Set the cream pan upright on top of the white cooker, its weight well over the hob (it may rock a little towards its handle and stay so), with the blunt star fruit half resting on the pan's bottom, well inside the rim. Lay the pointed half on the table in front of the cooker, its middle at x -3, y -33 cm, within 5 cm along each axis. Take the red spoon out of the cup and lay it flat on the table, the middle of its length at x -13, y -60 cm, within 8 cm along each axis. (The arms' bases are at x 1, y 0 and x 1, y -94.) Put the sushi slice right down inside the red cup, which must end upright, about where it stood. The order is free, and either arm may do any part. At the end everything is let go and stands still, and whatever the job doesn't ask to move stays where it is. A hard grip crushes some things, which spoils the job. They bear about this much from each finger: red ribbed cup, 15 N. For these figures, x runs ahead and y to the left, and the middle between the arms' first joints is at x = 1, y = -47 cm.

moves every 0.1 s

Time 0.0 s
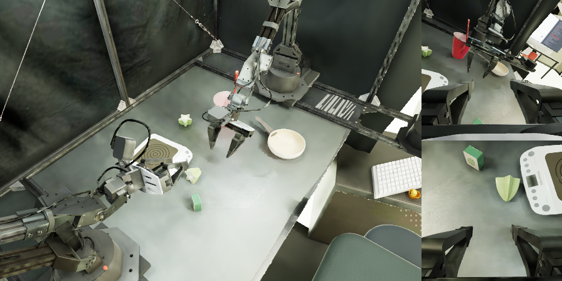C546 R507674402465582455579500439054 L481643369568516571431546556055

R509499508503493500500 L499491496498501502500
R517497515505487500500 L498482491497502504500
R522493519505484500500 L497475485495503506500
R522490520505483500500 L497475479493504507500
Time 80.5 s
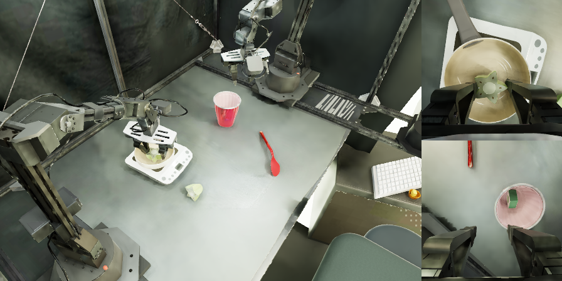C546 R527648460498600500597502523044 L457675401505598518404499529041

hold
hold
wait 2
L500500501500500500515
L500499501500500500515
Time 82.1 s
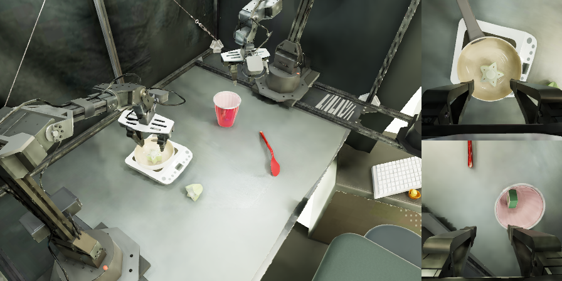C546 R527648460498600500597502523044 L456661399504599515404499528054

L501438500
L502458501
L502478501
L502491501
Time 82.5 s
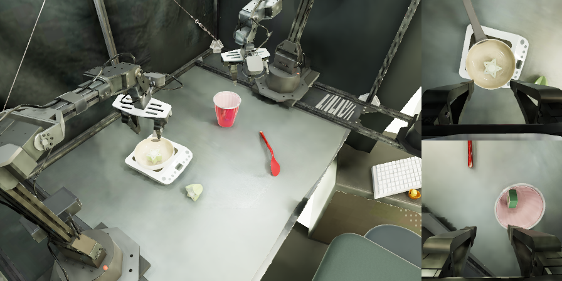C546 R527648460498600500597502523044 L455650399504599515404499527054

L503493501
L502493502
L502493502
L502495501
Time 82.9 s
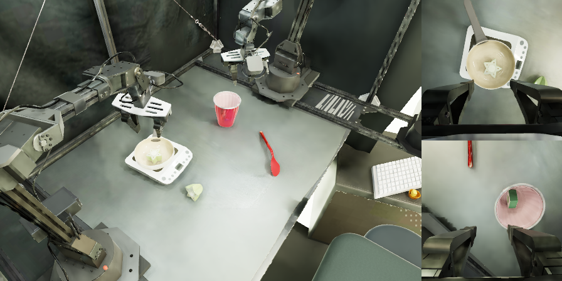C546 R527648460498600500597502523044 L455649399504599517404499527054

L502498500
hold
hold
hold
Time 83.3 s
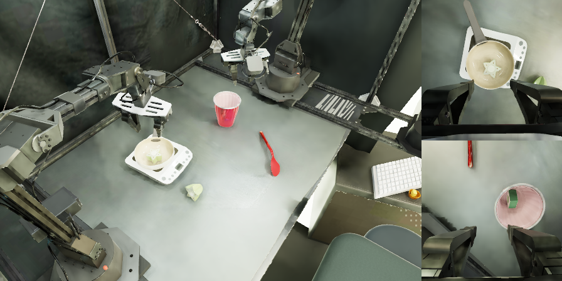C546 R527648460498600500597502523044 L456648399504598517404499528054

hold
hold
hold
hold
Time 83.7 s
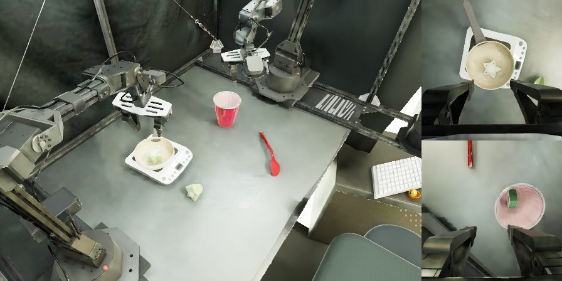C546 R527648460498600500597502523044 L456648399504598517404499528054

hold
hold
hold
hold
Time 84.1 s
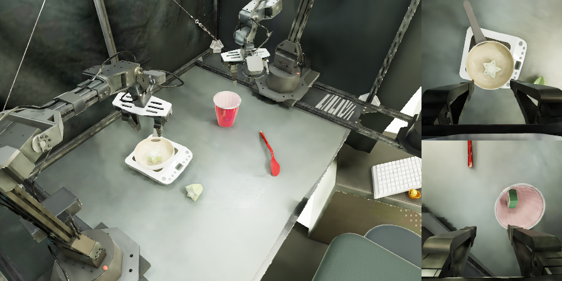C546 R527648460498600500597502523044 L456648399504598517404499528054

hold
hold
hold
hold
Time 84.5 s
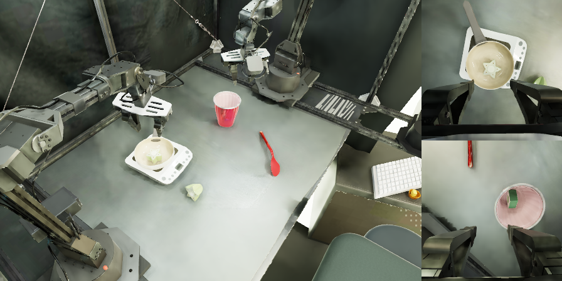C546 R527648460498600500597502523044 L456648399504598517404499528054

done
